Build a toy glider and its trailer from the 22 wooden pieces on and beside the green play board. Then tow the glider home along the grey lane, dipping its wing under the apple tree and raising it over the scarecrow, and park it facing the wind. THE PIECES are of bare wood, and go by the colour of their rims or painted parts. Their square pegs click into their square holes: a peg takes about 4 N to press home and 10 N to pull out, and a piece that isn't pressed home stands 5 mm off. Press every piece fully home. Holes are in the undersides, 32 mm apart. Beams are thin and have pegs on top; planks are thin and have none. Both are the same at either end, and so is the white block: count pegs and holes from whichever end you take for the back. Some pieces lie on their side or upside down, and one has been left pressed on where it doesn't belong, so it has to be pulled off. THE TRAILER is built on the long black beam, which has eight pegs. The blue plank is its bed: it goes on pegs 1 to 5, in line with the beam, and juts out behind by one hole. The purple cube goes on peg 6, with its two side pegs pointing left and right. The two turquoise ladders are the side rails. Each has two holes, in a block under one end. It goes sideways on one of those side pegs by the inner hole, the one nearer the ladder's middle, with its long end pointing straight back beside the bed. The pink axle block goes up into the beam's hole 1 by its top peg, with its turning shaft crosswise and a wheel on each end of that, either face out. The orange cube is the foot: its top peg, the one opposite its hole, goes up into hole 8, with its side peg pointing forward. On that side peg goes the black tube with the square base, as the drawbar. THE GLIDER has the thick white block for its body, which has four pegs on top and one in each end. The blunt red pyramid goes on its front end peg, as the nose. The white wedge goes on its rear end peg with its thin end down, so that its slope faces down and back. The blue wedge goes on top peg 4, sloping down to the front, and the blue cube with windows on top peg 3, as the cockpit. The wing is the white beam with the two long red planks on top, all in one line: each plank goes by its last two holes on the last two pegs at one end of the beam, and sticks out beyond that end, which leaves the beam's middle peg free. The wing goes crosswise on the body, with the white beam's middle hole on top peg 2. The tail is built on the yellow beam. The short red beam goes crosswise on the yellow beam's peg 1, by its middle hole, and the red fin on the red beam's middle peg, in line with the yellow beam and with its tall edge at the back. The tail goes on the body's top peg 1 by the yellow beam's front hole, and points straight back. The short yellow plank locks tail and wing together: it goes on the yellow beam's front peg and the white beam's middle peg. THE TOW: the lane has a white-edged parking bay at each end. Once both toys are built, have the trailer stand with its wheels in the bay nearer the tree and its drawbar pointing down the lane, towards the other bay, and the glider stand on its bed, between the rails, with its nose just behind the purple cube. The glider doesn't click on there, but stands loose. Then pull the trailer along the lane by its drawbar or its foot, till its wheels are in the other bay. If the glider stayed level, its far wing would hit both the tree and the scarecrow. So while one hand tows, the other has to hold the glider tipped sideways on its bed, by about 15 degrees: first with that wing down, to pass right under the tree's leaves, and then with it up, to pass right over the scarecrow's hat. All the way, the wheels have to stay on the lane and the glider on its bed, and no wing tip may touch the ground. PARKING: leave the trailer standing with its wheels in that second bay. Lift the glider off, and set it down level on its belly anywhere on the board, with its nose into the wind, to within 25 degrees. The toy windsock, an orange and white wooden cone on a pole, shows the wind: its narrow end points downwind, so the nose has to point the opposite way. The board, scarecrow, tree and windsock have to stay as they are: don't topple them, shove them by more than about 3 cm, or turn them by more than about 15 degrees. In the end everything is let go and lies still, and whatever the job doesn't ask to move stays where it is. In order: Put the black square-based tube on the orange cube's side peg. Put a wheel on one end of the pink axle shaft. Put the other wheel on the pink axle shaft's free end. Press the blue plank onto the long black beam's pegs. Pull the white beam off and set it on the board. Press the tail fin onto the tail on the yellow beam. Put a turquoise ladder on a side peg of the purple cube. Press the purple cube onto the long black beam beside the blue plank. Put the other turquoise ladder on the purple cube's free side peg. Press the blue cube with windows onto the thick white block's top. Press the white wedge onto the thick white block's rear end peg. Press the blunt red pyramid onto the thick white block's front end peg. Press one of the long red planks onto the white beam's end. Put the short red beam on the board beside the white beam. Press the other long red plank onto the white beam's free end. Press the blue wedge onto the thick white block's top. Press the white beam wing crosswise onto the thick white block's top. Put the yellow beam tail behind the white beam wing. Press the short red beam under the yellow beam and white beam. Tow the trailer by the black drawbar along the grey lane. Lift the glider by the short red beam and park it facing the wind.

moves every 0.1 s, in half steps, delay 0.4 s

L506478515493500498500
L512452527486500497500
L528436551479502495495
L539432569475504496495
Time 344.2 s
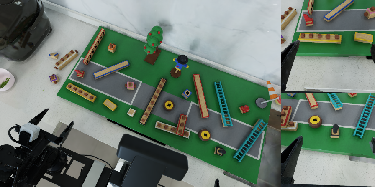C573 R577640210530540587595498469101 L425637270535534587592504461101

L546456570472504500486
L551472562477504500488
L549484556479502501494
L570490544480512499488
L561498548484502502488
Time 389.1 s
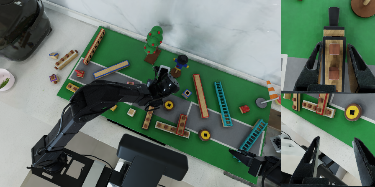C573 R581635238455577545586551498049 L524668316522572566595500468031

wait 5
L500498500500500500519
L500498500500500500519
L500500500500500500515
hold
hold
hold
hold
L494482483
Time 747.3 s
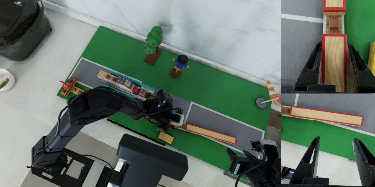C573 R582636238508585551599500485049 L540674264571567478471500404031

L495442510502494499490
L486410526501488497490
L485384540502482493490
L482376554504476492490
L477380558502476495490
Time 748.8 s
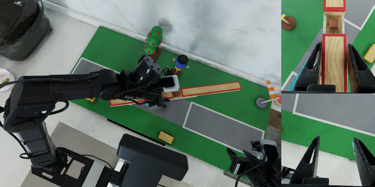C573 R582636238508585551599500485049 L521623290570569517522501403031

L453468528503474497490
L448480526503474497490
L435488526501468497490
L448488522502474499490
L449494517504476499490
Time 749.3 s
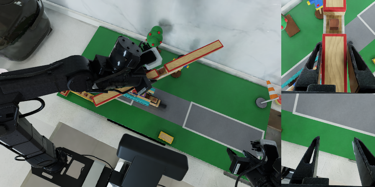C573 R582636238508585551599500485049 L509612300564568536548502412031

L436508518501470497490
L443510513500476500490
L444514510502476499490
L441524507503472497490
L436530505502474499490
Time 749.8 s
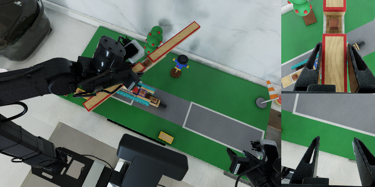C573 R582636238508585551599500485049 L494614305552568551568503427031

L441538503502476499490
L441542503502476499490
L438548500502476499490
L446550499500480500490
L457546499500484500490
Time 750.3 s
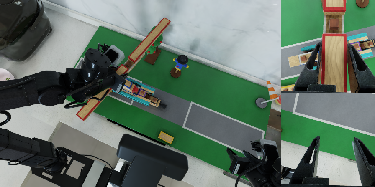C573 R582636238508585551599500485049 L483620306542567561581503442031

L466538500502486499490
L470528500502488499490
L479518501502492499490
L484514504502494499490
L489512506
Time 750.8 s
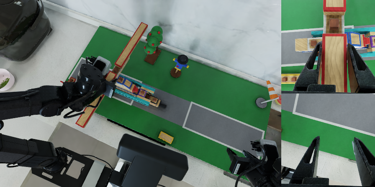C573 R582636238508585551599500485049 L472632305531568567589504454031

L491512505
L493512505502496499490
L493514503
L493514503
L491512505499496498490
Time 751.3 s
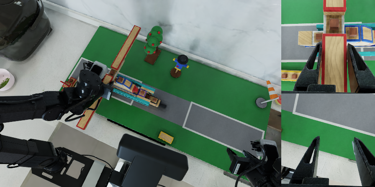C573 R582636238508585551599500485049 L468637305529567568591504458031

L495506504
L497500503
L497496503
L499496503
L498496505
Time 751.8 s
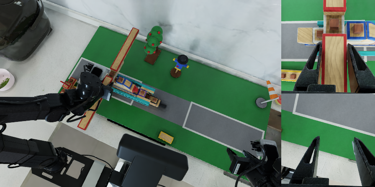C573 R582636238508585551599500485049 L467641305528568568591504459031

L499496503
L499496503
hold
hold
hold
hold
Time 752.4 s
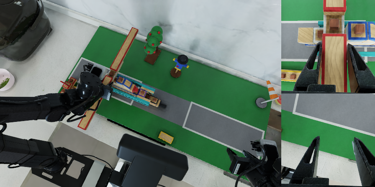C573 R582636238508585551599500485049 L467640305528567568591504459031

L505502496501500502490
L509508490
L509510490
L509508490
L504506494
L502506495
L501514497
L499520498
L499518498
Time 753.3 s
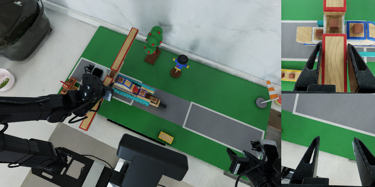C573 R582636238508585551599500485049 L468641305527567569592504460031

L499516496
L499512498
L499512498
L499514498
L499514498
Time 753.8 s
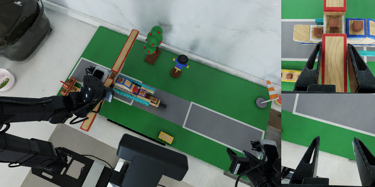C573 R582636238508585551599500485049 L468643304527567569592504460031

L499514498
L499512498
L499512498
L500510500
L499508498
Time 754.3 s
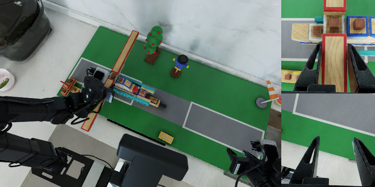C573 R582636238508585551599500485049 L468645304527567569592504460031

L499506498
L499506498
L499508496
L499508496
L499506498
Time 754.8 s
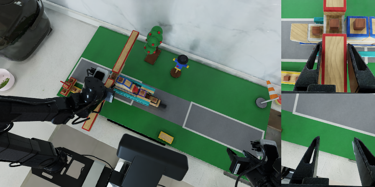C573 R582636238508585551599500485049 L469645305528566569592503460031

L499504498
L499504498
L499492498
L501482497
L503484497
L506486498
L506492500
L504496500
L503498503
L503502501
L503504501
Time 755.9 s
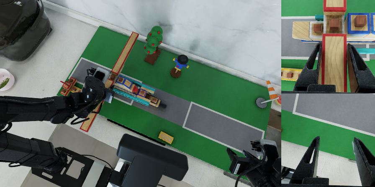C573 R582636238508585551599500485049 L468645304526569568591506460031

L504504500
L504504500
L503504501
L502504499
hold
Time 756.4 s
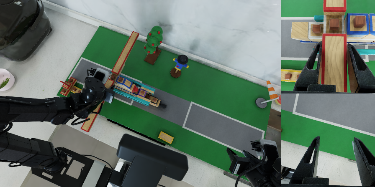C573 R582636238508585551599500485049 L468645304527567569592504460031

hold
hold
hold
hold
hold
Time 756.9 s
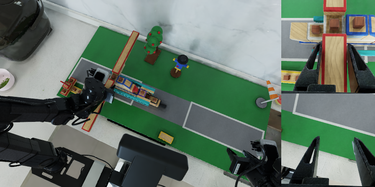C573 R582636238508585551599500485049 L469646304528567569592504460031

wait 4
L497506499499502503490
L497512497
L497514497497502503490
L495516493496502506490
L495518493496500506490
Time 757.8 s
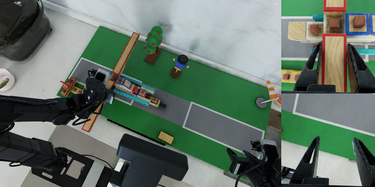C573 R582636238508585551599500485049 L469647304527567569591505460031

L493518494496500506490
L495522491496502506490
L492524490495502508490
L493522492495502508490
L493520492495502508490
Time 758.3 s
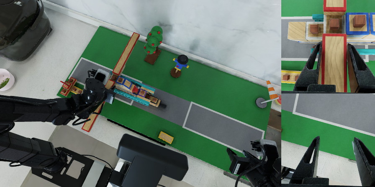C573 R582636238508585551599500485049 L469647304527567569591504459031

L493520492494502507490
L493518492496502506490
L492518490496502506490
L493518492496502506490
L493516492496502506490
L493516492496502506490
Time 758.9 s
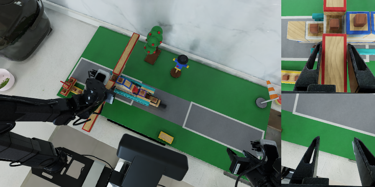C573 R582636238508585551599500485049 L469648304527567569591504460031

L495516491496502506490
L495516491496502506490
L495516491496502506490
L493516492496502506490
L493516492496502506490
L495516491496502506490
L495514491496502506490
L493514492496502506490
L493520492494502507490
L492524490495502508490
L491526488493502509490
L491530486493502509490
L491530486493502509490
L489532487492502512490
L491530488493502509490
L491528488493502509490
L491528488493502509490
L491528488493502509490
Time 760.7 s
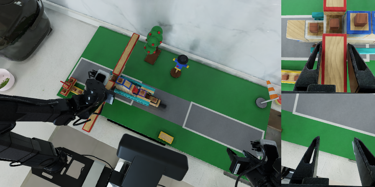C573 R582636238508585551599500485049 L469648304527567569591504460031

L491528488493502509490
L491530488493502509490
L491528488493502509490
L491528488493502509490
L491530488493502509490
L491528488493502509490
L491528488493502509490
L491528488493502509490
L491528488493502509490
L496512495497500503490
L503496501501500497490
L503498501499500498519
L503500501500500500519
L503498501502500499516
L508480510505496492500
L511476511507496489500
L511474513507498491500
L508480510506498493500
L497470486502498495500
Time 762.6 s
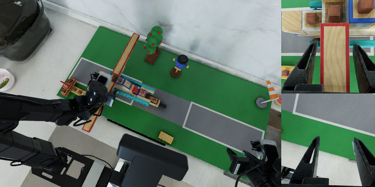C573 R582636238508585551599500485049 L467652302525571566590507458049

L487456464
L478436453500514500500
L474426452499526503500
L472428470497532503500
L473438485498536505500
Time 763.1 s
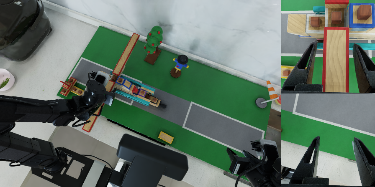C573 R582636238508585551599500485049 L466647300525569568592506460049

L468450499498532505500
L467458504496532508500
L467466510496530508500
L469472514498530507500
L468480516499528509505
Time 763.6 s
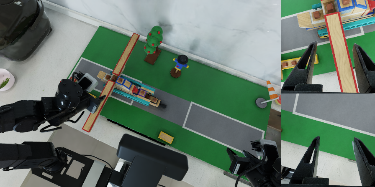C573 R582636238508585551599500485049 L459632291542574553572509431049

L466488517497528510505
L468494516495528510500
L467504519493528511500
L470512518495530510500
L469518520495528510500
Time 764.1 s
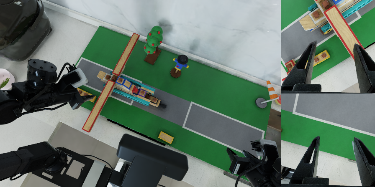C573 R582636238508585551599500485049 L454627292551578537547511412053

L472524517493530509500
L472528517493530509500
L471538515493530509500
L473544514493530509500
L474554512491532510500
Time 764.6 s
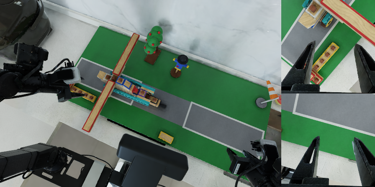C573 R582636238508585551599500485049 L447630295552584518516511402053

L476560511493532509500
L478568510493530509500
L481572507493530509500
L486554503494520507500
L493552498496516506500
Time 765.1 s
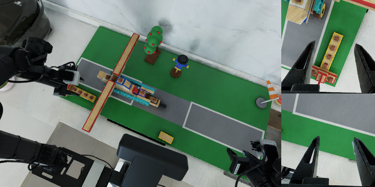C573 R582636238508585551599500485049 L440643298547588497481506402053

L495552498498516505500
L499550496497514503500
L499544496497512503500
L501528497498510501500
L503522497498506501500
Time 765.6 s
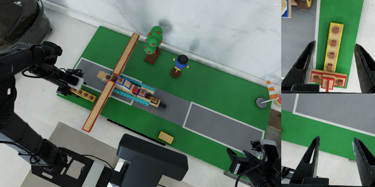C573 R582636238508585551599500485049 L437655299540591488465503406053

L503522497
L502520495498504501500
L502518495
L502518495498504501500
L504518494498506501500
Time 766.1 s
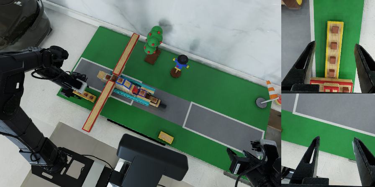C573 R582636238508585551599500485049 L437662298538591484459501409053

L505518496
L503512497
L501508497
hold
hold
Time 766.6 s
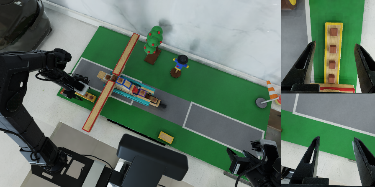C573 R582636238508585551599500485049 L437666298537591482457500410053

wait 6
L505514496501502502500
L508528493
L513538489499502503500
L513542489
L513534489
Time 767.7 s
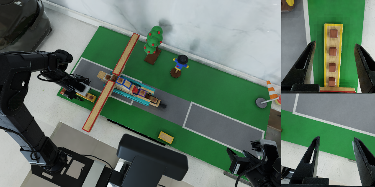C573 R582636238508585551599500485049 L438669297536592482455501410053

L509528490
L507516495
L503510497
L502504499500500500460
L500502500500500500460
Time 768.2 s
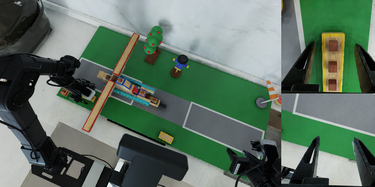C573 R582636238508585551599500485049 L440676295535592482455500411053

L500500500500500500461
L500500500500500500470
L500500500500500500470
L500500500500498500470
L501470504
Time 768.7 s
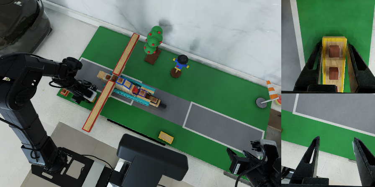C573 R582636238508585551599500485049 L441678295535592482454500411031

L503440507
L511406517
L516386526507498502490
L529384532507498502490
L540386538507498502490
L554404546506498500490
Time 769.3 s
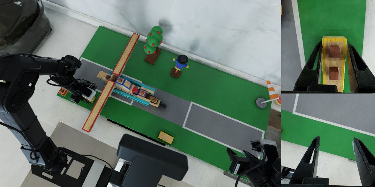C573 R582636238508585551599500485049 L441669295535591479455497411031

L563422555506498500490
L558456551
L548482542504500499490
L537490531
L531492525
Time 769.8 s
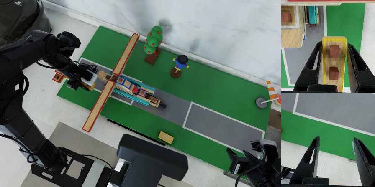C573 R582636238508585551599500485049 L451644304533593484458499409031

L522492519
L516498513502498499490
L511504511
L510508509
L508508510
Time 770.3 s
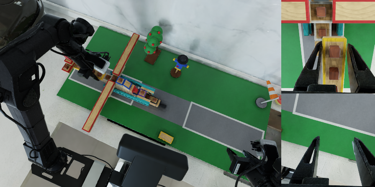C573 R582636238508585551599500485049 L460642311533593484458499409031

L510508509
L510506509
L507502508
L502498506
L501496504
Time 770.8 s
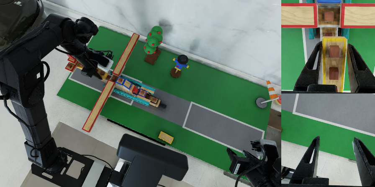C573 R582636238508585551599500485049 L462645313533593484459499409031

L501496502
L501496502
L501496502
L501496502
L501496502
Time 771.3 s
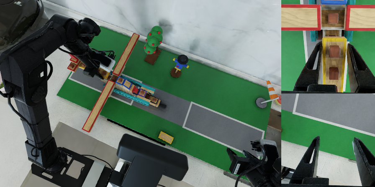C573 R582636238508585551599500485049 L463645313533593484459499409031

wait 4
L505502496503500501490
L511504494504500500490
L507506491
L502508493
L499506496
L499506498
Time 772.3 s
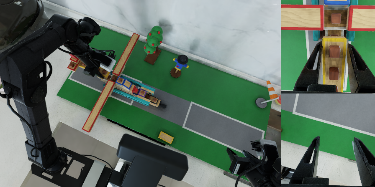C573 R582636238508585551599500485049 L464645314533593487459502409031

L499508498
L499512498
L499512498
L499512498
L499512498
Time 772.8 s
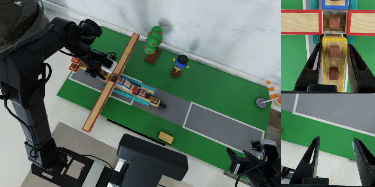C573 R582636238508585551599500485049 L465646313533593487459502409031

L499512498
L499510498
L499508498
L499506498
L499506498
